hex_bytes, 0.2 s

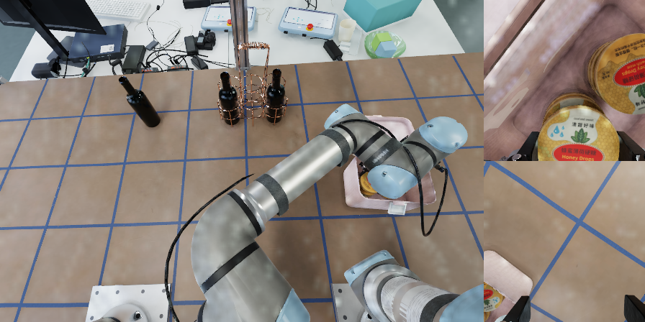R 631 559 130, 0 100 -1, 57 -1 -82, 88. L 388 724 238, -1 100 0, 57 0 -82, 72. Camera 789, -5 91 41, 100 5 0

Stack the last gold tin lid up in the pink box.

8008008008008008000167FF800816800800800A47
